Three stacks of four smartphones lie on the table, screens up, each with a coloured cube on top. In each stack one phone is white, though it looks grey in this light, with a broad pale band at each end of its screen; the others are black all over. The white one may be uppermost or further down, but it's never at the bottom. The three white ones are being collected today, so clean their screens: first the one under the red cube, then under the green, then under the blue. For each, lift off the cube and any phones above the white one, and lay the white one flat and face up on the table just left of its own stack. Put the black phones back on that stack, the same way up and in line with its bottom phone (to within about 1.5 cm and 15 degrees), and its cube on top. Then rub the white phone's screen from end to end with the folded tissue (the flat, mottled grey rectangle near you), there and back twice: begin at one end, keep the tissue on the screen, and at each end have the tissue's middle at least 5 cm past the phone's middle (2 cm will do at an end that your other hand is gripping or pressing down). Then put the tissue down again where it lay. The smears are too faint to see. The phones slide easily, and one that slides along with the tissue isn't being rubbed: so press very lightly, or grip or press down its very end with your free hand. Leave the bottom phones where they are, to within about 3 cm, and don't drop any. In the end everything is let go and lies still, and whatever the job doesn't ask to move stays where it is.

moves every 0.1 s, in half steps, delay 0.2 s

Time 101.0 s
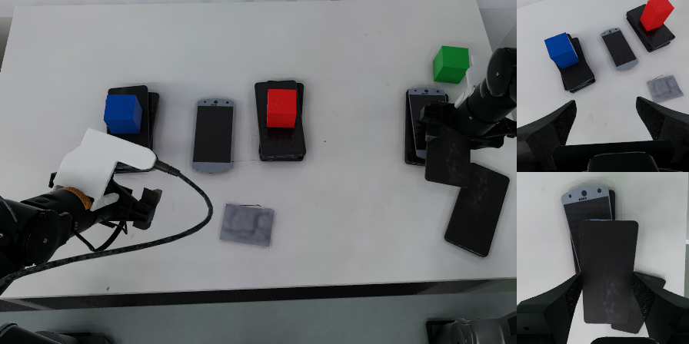C566 R580667340502599511598500478073 L449652314519583553594501465093

R534490441504514499500
R537494438503516497500
R536496437501516499500
R536498439501514499500
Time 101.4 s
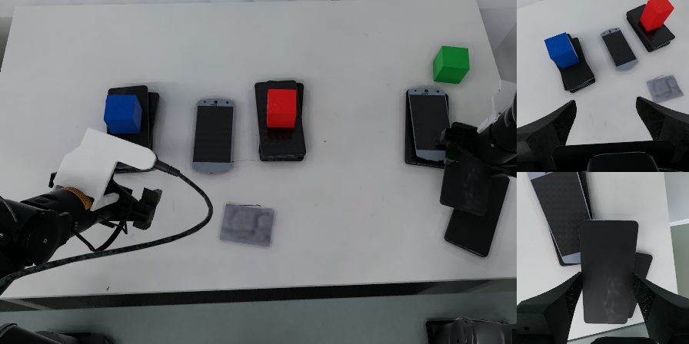C566 R586666328503599511595500469073 L449652314519583553594501465093

R527514456501512499500
R519528476501508499500
R511536489501506499500
R510532493500506497500
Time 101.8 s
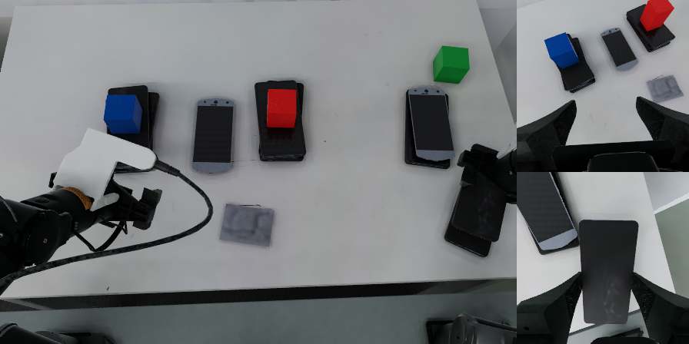C566 R590667318504599512592501460073 L449652314519583553594501465093

R510528496
R509526497499504499500
R509524497
R507520499497502500500
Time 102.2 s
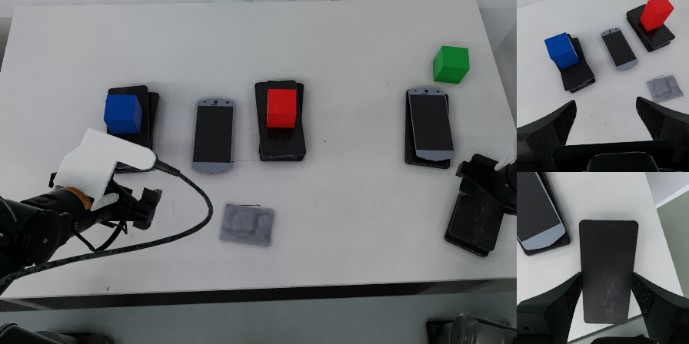C566 R591671316506599513590501457073 L449652314519583553594501465093

R506520500
R504520501
R504520501
R503514503
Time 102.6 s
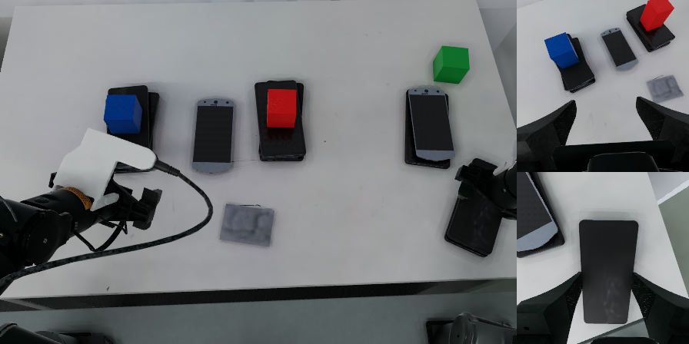C566 R592674315506599513589501455073 L449652314519583553594501465093

R503510503
R503506503
R503506503
R501506501
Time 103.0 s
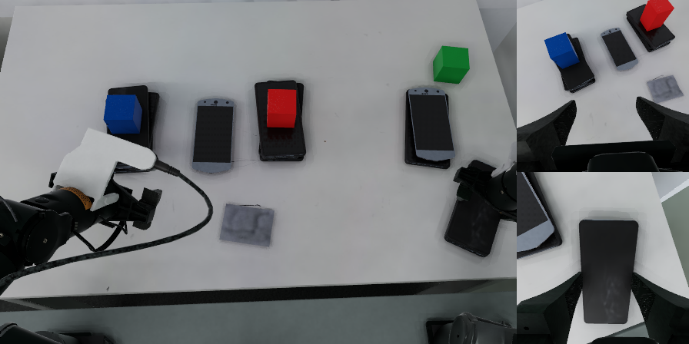C566 R592675315506599513589501455073 L449652314519583553594501465093

R501506501
R503504503
R503502503
R501502501500498500514
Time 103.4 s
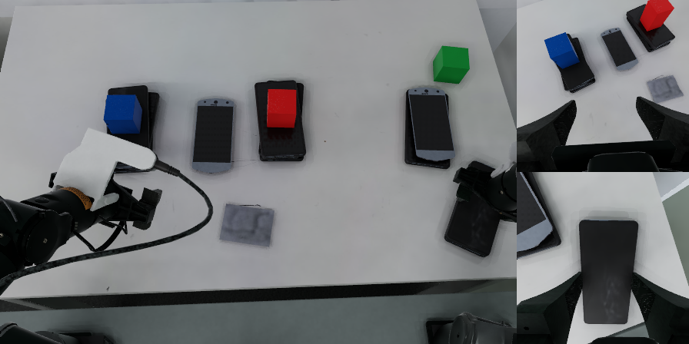C566 R592676315506599512589500455073 L449652314519583553594501465093

R501502501500498500514
R500502500500498500509
hold
hold
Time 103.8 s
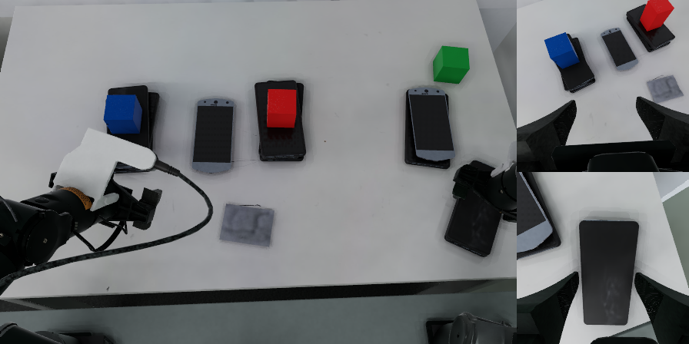C566 R592676316506599512589500455086 L449652314519583553594501465093

hold
R499480504
R496462510500498500500
R483456534500492500507
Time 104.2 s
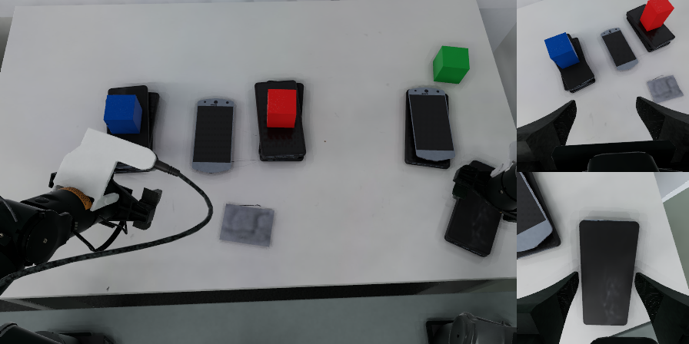C566 R592676316506599512590500456086 L449652314519583553594501465093

R469458554501486499507
R464466558503486500500
R461474561501486501500
R461476563500486500500
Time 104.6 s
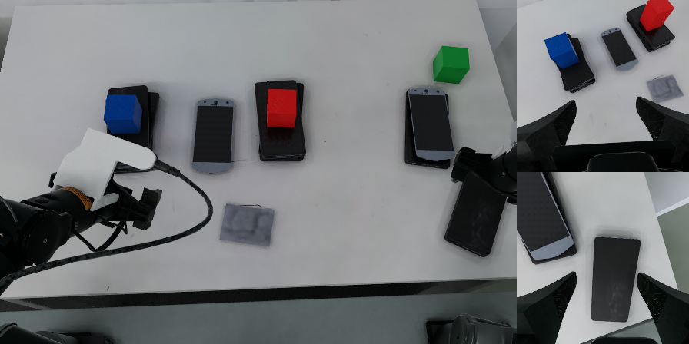C566 R591670321506599514591500460093 L449652314519583553594501465093

R460476565501488501500
R460474568501488501500
R461472566503488500500
R461472561503488500500
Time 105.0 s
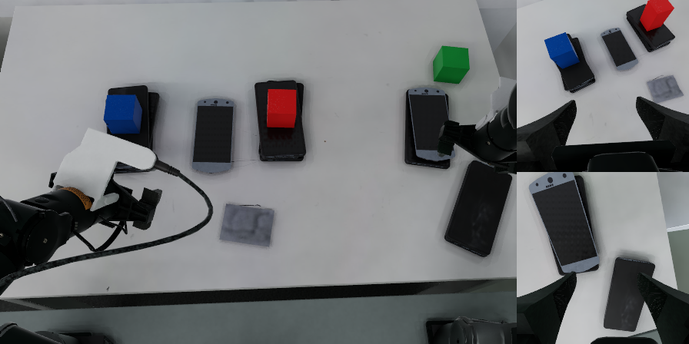C566 R585667334506599516595500469093 L449652314519583553594501465093

R470476541501492501500
R474482534501492501500
R476486530501492501500
R476486530503492500500
